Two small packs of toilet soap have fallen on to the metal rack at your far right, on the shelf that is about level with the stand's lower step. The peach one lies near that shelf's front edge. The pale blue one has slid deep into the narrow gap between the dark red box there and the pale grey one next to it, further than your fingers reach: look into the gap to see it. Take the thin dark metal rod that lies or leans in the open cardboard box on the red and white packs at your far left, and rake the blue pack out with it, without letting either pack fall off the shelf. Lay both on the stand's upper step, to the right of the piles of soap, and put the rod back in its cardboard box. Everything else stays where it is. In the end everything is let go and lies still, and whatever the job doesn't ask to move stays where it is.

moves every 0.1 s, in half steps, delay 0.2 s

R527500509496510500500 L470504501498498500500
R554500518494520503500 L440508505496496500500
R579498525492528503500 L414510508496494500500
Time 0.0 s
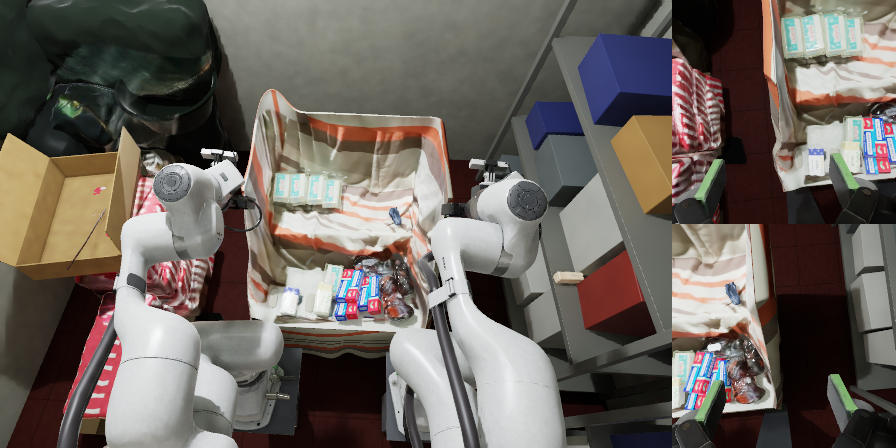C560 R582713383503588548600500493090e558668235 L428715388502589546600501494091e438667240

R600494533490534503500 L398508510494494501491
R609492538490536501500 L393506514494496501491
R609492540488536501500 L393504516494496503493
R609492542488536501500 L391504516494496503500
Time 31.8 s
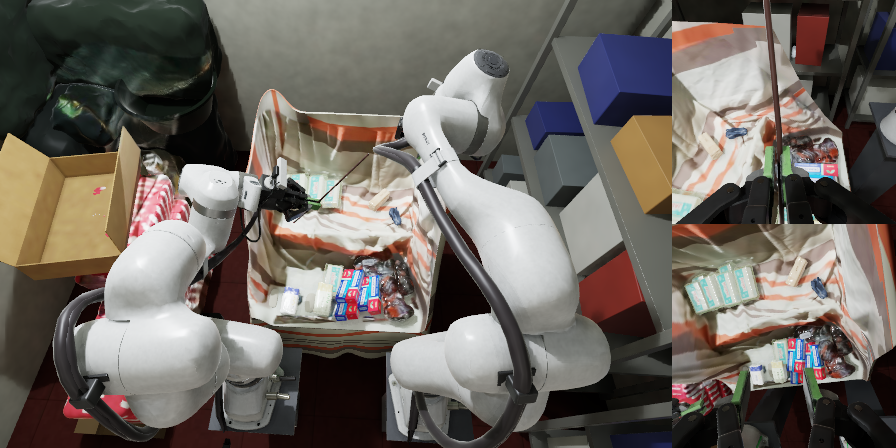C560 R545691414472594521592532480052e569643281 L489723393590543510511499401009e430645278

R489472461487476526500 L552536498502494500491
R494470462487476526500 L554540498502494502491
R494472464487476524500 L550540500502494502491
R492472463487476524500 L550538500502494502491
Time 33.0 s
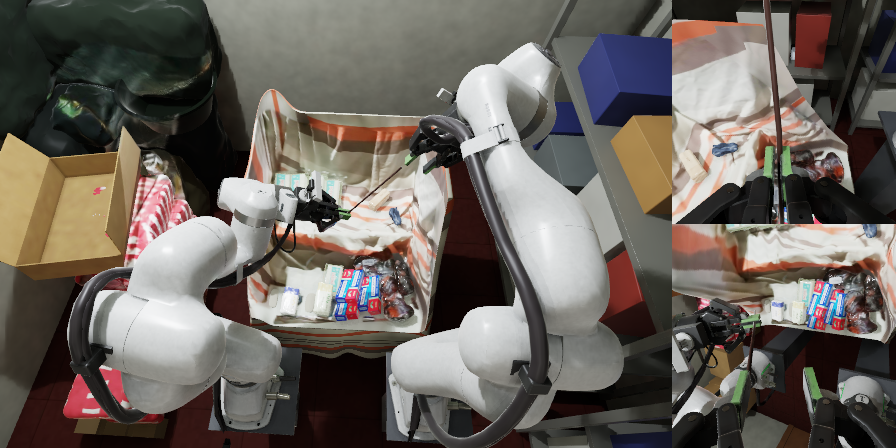C560 R545685398449586497586551495052e573643282 L507731392590542511512500401009e431643284

R494484499495490511500 L516522500500494502491
R494486503495494509500 L510520501502494502491
R493486507497496508500 L506516501502494502491
R493488511499496506500 L502514504502494502491
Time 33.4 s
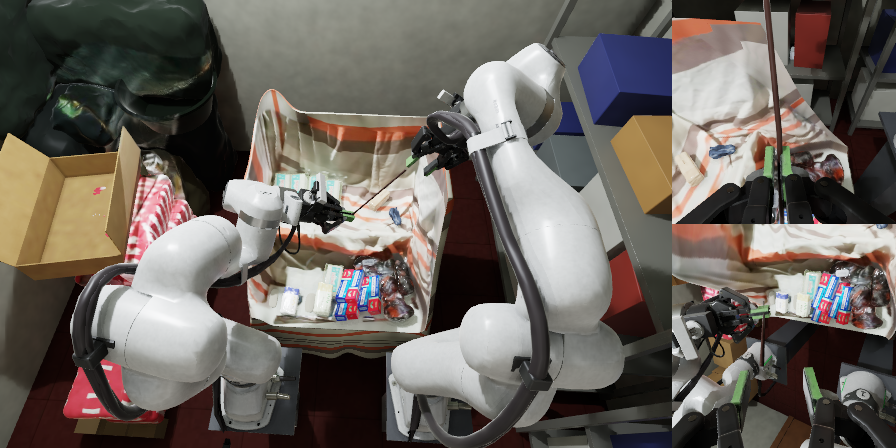C560 R545684395446584493584554497052e573643283 L510733392590542510512500401009e432643285

R493490513499496506500 L500512504500494502491
R493490513499498506500 L500512504500492502491
R493490513 L500512504500492502491
R495492511 L500510500
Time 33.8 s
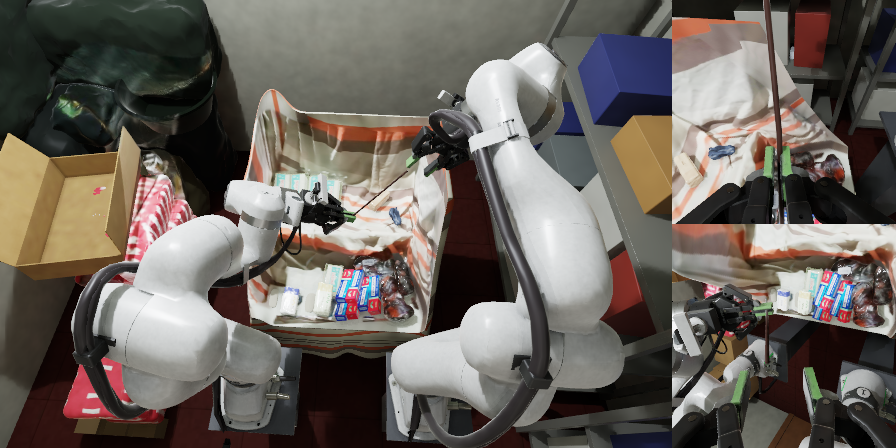C560 R545683395445583492583555497052e573643284 L510733392590543511512500401009e432643286

R497494508 L498508498
R498496504 L496504498
L496500498
L496498498
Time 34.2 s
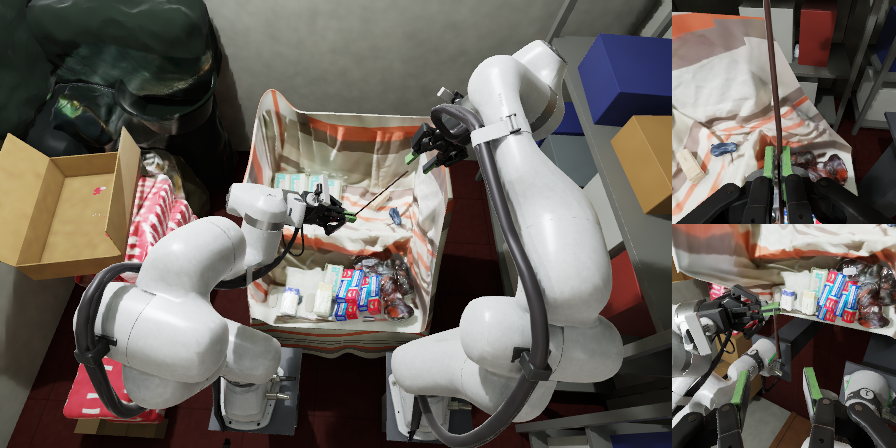C560 R545682397443582492582557497052e574643285 L511735392589543513515500401009e433643286

L496496498
L496496498
L498496498
L498496498
L500496498
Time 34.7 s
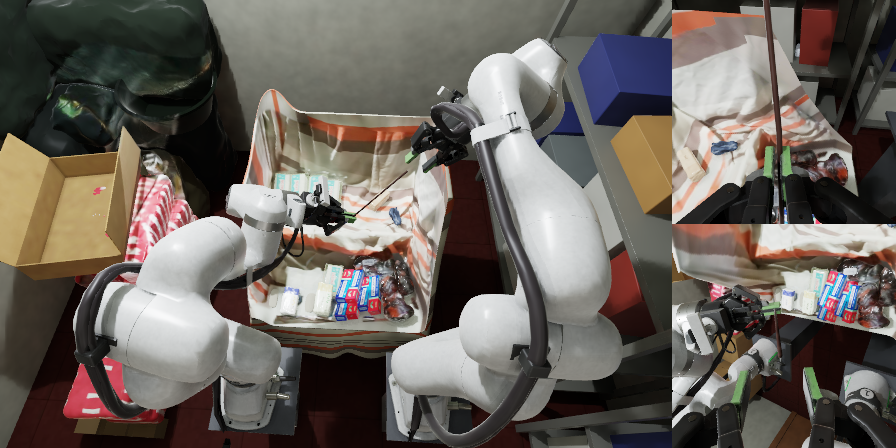C560 R545682397443582491582557497052e574643286 L510735392589544514515500401009e433643286

L500496498
hold
hold
hold
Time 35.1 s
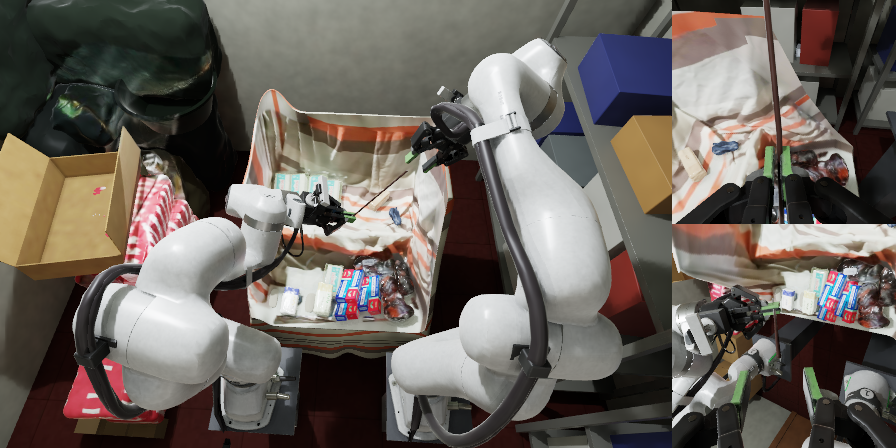C560 R545682397443582491582557497052e574643286 L510735392589543514515501401009e433643285

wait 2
R488522499
R476542503498498500500
R476540503
R469548508
R467546512
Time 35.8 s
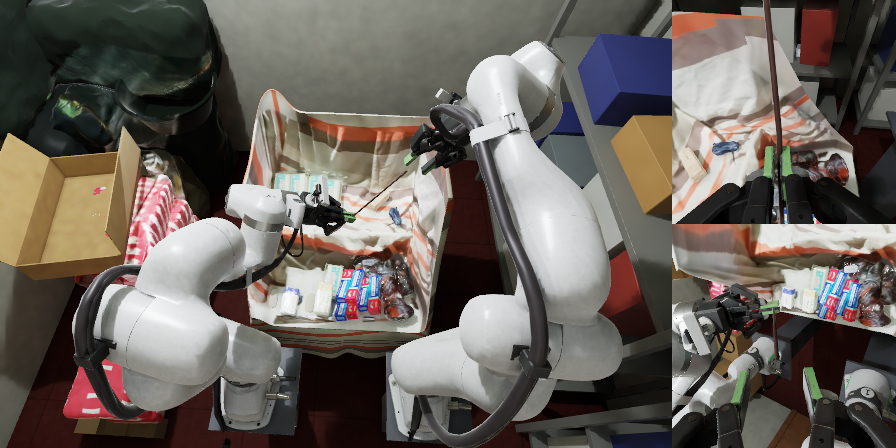C560 R543685396443582489582557497052e574643286 L510735392589543514515501401009e433643285

R467548514
R473536511
R477532509
R479528508506504501500
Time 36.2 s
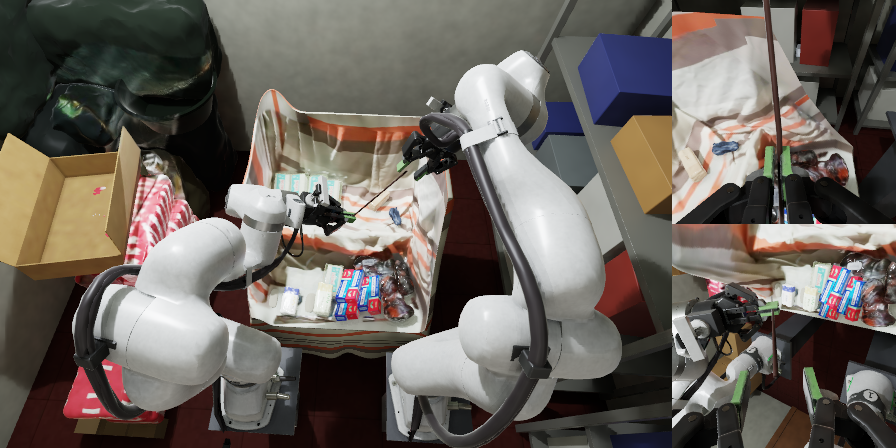C560 R540691396443581488582557497052e573643286 L510735392589543514515501401009e433643285

R481526506506504501500
R481524506506504499500
R480524504506502499500
R481522506506502499500
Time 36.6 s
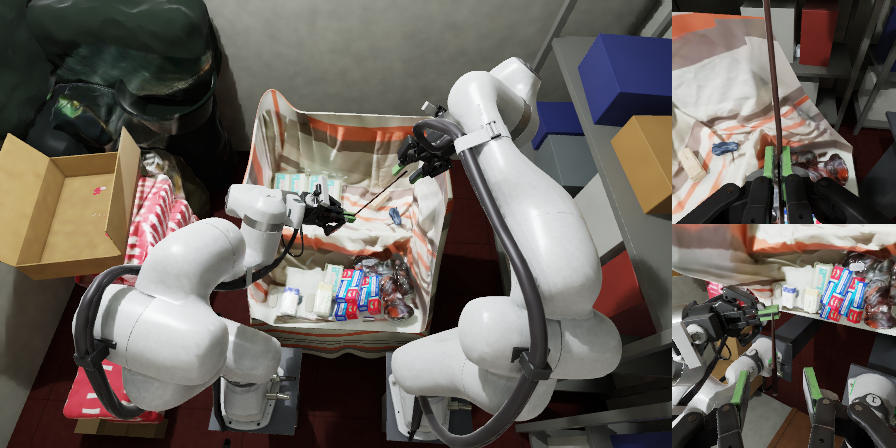C560 R538694396443581488582557497052e573643285 L510735392589543514515501401009e433643285

R481524506506502499500
R485518506506502499460
R487514508506502499460
R491510507506504499460
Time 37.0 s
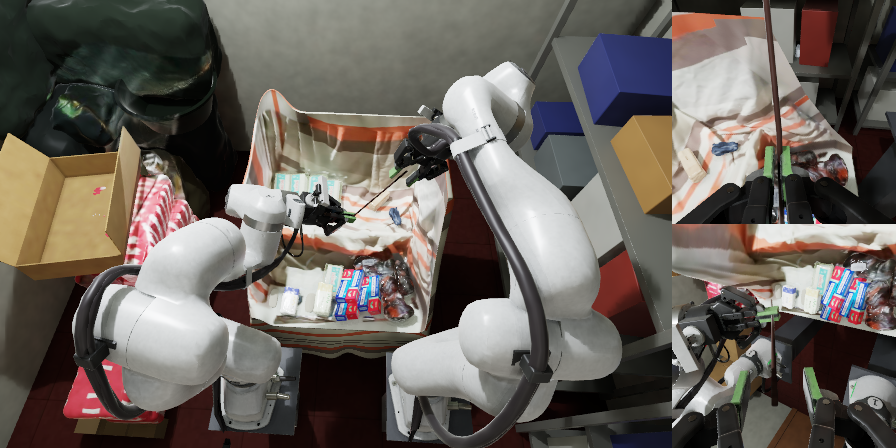C560 R536696396443581488582557497048e573643285 L510735392589543514515501401009e433643285

R491508507506504499463
R493506507506504499473
R493506507506504499484
R495506507504502500494
